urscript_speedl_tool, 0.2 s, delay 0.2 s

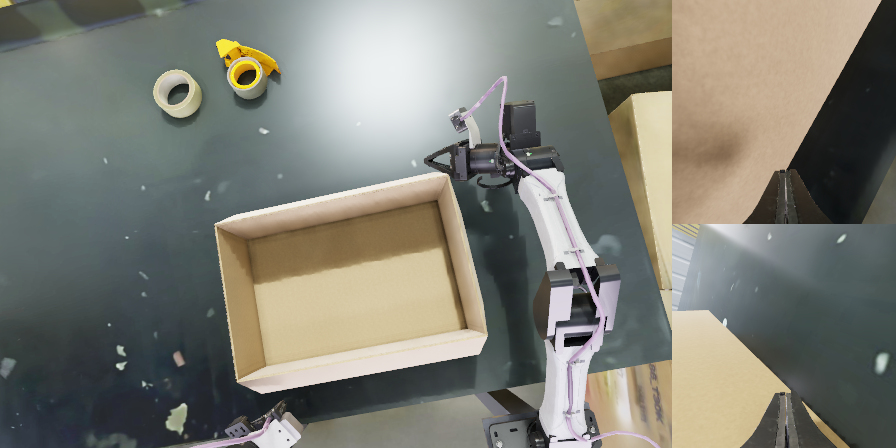R 83 936 288, -89 43 13, 44 79 42, 0. L -211 904 -187, 35 73 58, 65 25 -72, 0. Camera 1042, -12 98 17, 99 12 0

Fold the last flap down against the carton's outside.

speedl(in_tool([0.021, 0.036, -0.139, 0.01, -0.02, 0.01]), a=5) # right
rq_move(255) # right
speedl(in_tool([0.002, -0.002, 0.000, 0.00, 0.00, 0.00]), a=5) # left
rq_move(255) # left
